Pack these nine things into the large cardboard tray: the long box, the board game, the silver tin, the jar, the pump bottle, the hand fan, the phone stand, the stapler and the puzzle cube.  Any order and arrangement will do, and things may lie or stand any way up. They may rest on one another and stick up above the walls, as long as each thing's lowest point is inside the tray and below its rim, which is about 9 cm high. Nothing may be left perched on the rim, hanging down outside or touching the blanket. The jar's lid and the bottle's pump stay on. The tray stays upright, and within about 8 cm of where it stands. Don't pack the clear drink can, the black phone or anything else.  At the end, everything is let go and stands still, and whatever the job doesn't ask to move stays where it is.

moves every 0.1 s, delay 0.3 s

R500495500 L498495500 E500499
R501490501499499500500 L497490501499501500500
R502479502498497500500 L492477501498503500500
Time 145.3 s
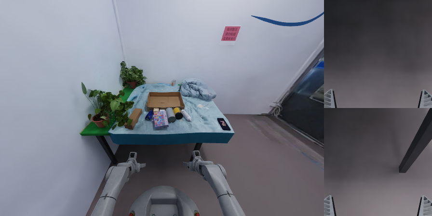C535 R563715345502588548600498500119e552609228 L450718344502588548600497501119e437609227 E500536

R503469505498495500500 L489466503498505500500
R503457508498494500500 L485455506498506501500
R503451508497494501500 L483450506498506501500
R503447510497493501500 L481446507498506501500
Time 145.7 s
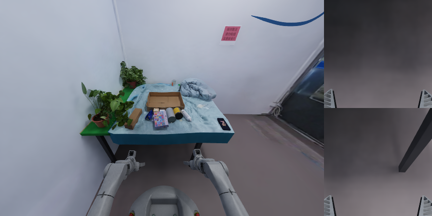C535 R564708345500589546600498504119e555609229 L448710344504589546600497497119e433608228 E500536

R505460511502494501500 L484459507500505500500
R507466505498496499500 L488467506498504501500
R503482501496498499500e575490524 L494482501498502501500e440470520
R510470501493497497500e584482539 L482466501496504503500e428456531
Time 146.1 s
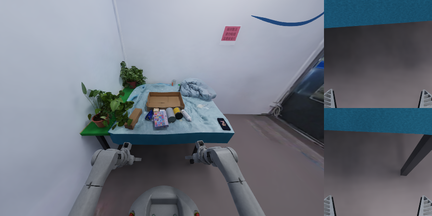C535 R565692348496590544599499511119e563610233 L443694345507590543599497490119e424606231 E500536

R512453505492494497500e591472552 L475450502495506504500e421441539
R515435508492491497500e597459562 L472434503494509504500e419425546
R518423510491489496500e596448570 L470423504494511505500e422413550
R519413513491490496500e586441574 L470414504493507508500e436414556
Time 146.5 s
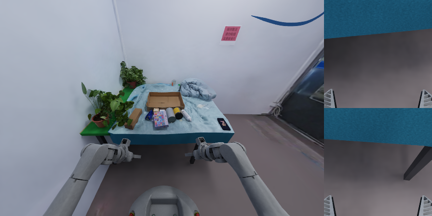C535 R563685349492589544599502515119e577609237 L444687347511590542599494487119e410599236 E500536

R521407516492491496500e587426575 L470409504492503512500e438379567
R520404520492493497500e583412575 L475406503492498515500e447331584
R521404523492495497500e572404573 L468402502492494517500e461308585
R528426522495499496500e553420552 L447421502493487519500e478326568
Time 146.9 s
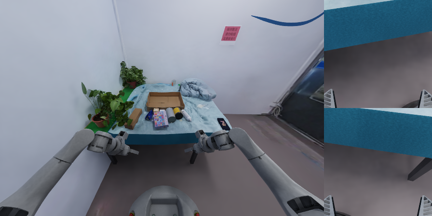C535 R559669352486592537596504527119e599597254 L444669347514592536597495477119e392578251 E500536

R528436527498502496500e533436540 L435423496492480520500e500314565
R519461525502502497500 L433435493493477516500e504339545
R502469519501499500500 L430426490492473518500e521327544
R497480509 L426426490493472518500e527332534
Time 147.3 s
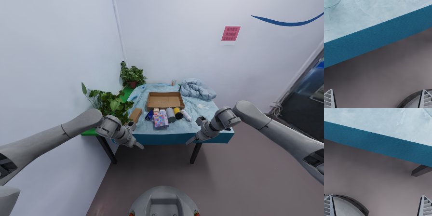C535 R563646355486595527595505532119e615577272 L455655350510594532593503463119e385551273 E500536

R498480511e504479514 L422427491495471519500e531341525
R499490505e504486507 L416434494497472518500e527360512
R500491506 L413440499499474517500e521380500
R499497501 L416447504501477516500e515403491
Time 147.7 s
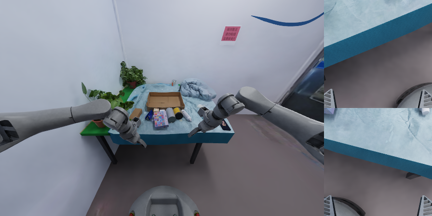C535 R562638360486595527594505533119e617569278 L459650349507596527593504463119e388534285 E500536

L430455508503481512500e510427487
L454464514505487508500e505453487
L486474519506496502500
L500493505
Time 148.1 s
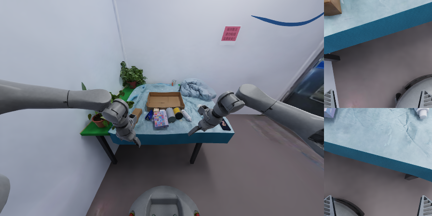C535 R563636361486595528594504533119e618566279 L445642344491597521597513478119e393512290 E500536

hold
hold
hold
E500596
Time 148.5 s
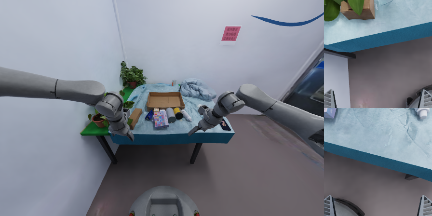C535 R563636361486595528594504533119e618566279 L437634348486596524597518486119e394502287 E500537

E500596
E500555
E500511
hold
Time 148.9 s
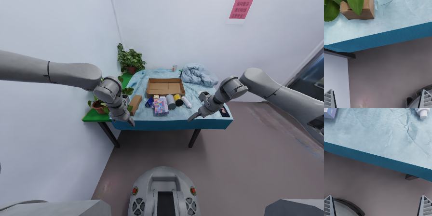C543 R562633363486595527594504534119e619563282 L437631349486596524597518487119e394499288 E500546

hold
B505499500
B510499501
B515499501
B518499500
B520499500
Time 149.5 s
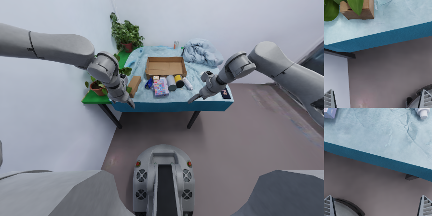C553 R563629363486595528594504533119e619559282 L438628351486596524597518485119e395495290 E500554

B521498500
B521498500
B521498500
B522498500
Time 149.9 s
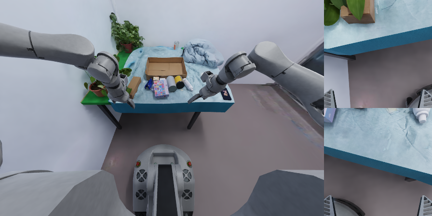C553 R563630368486595528594505532119e619560286 L438629356486596524597518485119e394496295 E500554

B521497500
B522497500
B522497500
B521497500
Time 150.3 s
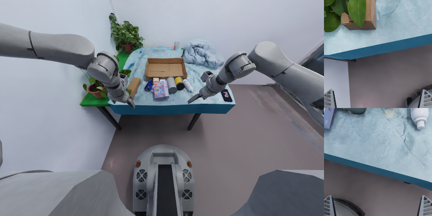C553 R559625365486595528594505533119e615555283 L435624352486596524597518485119e391491292 E500554

B521497500
B521497500
B521497500
B522497500
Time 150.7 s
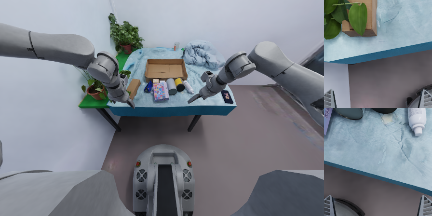C553 R563629365486595528594505533119e619559283 L438627353486596524597518485119e394495292 E500554

B522497500
B522497500
B522497500
B521497500
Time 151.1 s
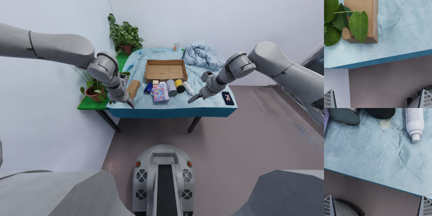C554 R562631362486595527594505533119e618561280 L437629349486596524597518486119e393497288 E500554

B521497500
B521497500
B521497500
B521497500
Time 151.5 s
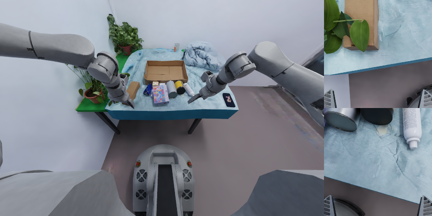C554 R559626363486595527594505534119e616556282 L434624349486596524597518487119e391492288 E500554

B521497500
B521497500
B522497500
B522497500
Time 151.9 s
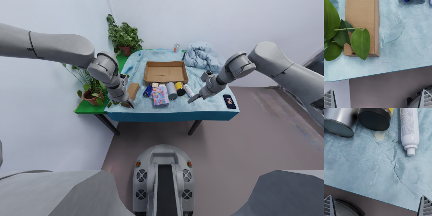C553 R565629363486595528594505533119e620559281 L440628351486596524597518485119e396495290 E500554

B522497501
B522497500
B521497500
B521497500
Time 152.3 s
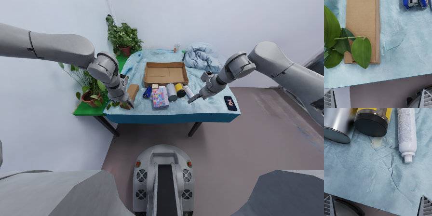C554 R564631362486595528594505532119e620561281 L440629350486596524597518485119e395497290 E500554

B521497500
B521497500
B521497500
B521497500
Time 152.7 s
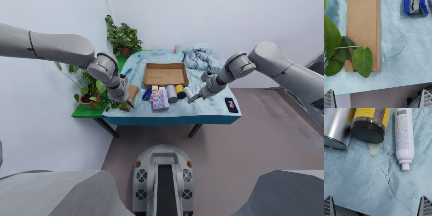C554 R564630364486595527594505533119e620560283 L440628352486596524597518485119e396496291 E500554

B521497501
B521497500
B522497500
B522497500
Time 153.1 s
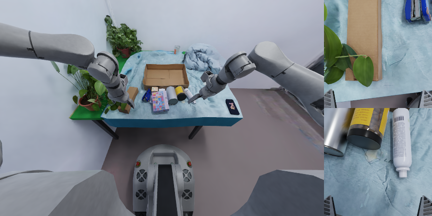C554 R563627363486595527594505533119e619557282 L439625350486596524597518486119e395493290 E500554

B522497500
B522497500
B521497500
B521497500
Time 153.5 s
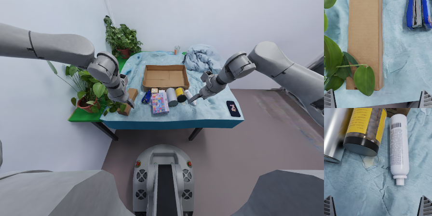C554 R562633364486595527594505533119e618563283 L438631351486596524597518486119e394499291 E500554

B521497500
B521497500
B521497500
B521497500
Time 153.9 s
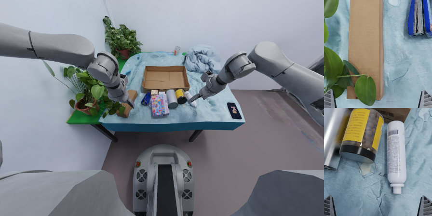C554 R565628363486595527594505533119e621558281 L440627349486596524597518486119e396494289 E500554

B521497500
B521497500
B522496500
B522496500
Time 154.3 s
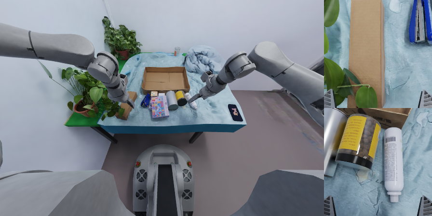C553 R563632361486595528595505532119e618562279 L438630350486596525597518484119e394498290 E500554

B522497500
B522497500
B521497500
B521497500
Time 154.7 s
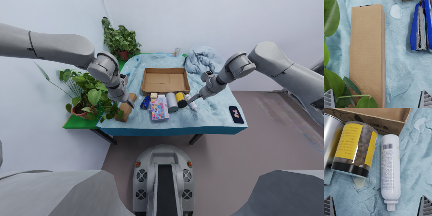C554 R561627361486595527594505533119e617557280 L436625347486596524597518486119e393493286 E500554

B521497501
B521497500
B521497500
B521497500
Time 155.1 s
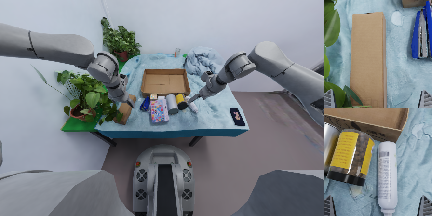C553 R562630363486595527594505533119e618560282 L437629349486596524597518486119e393496289 E500554

B521497500
B521497500
B522497500
B522497500
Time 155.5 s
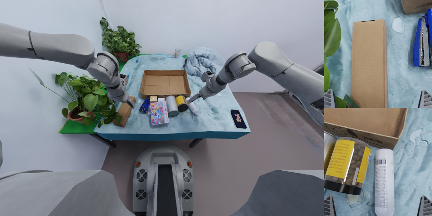C555 R564634359486595527594505533119e620563277 L439632346486596524597518485119e396499285 E500554

B517497500
B512497500
B507497500
hold
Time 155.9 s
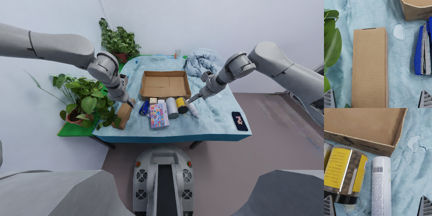C554 R560631361486595527594505533119e616561280 L436629348486596524597518486119e392497287 E500554

hold
hold
hold
R501506500 L495506499
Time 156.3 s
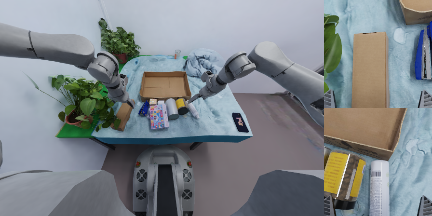C554 R564631363486595528594505533119e619561281 L439630351486596524597518485119e395497291 E500554

R502512500 L491512498
R504524500 L482525495e499504501
R504534500499501500500e502503494 L475534494500499501500e499507501
R503531497e504497496 L480523502
R506515504 L487517500
R505505505 L493510499
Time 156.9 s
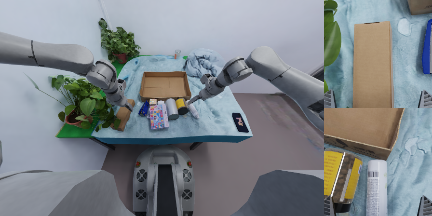C554 R564638363486595527594505533119e619563280 L434637349486596524597518484119e394499290 E500554

R502504500 L497504500e503497502
R501502499 L498501501e504495503
R501502499 L499497505
R501502500 L500498504
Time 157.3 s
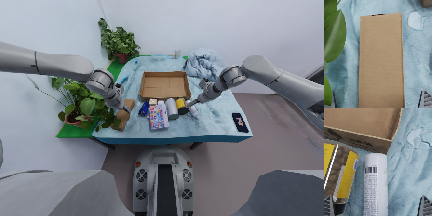C554 R565644364486595527595505532119e620563279 L429643348485596524597519485119e393501290 E500554

L500500502
hold
hold
hold
